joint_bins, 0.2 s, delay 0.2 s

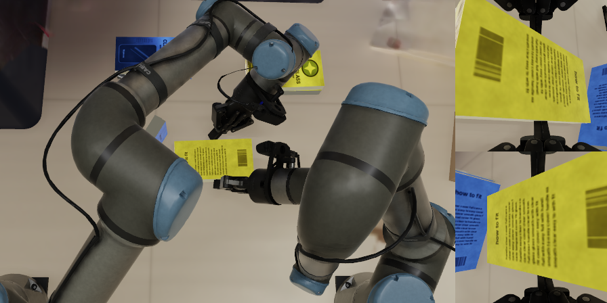R joints -28 -123 -157 55 101 68, 273 -55 26, 18 70 -69, 3 -71 -71, 0. L joints -129 -145 -57 -118 99 122, 390 -45 27, -51 59 -62, -4 71 70, 0. Camera 1 -1 1236, 28 -6 -96, -1 -100 6

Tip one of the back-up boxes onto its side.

128 131 128 125 128 128 1 128 128 128 127 128 128 0
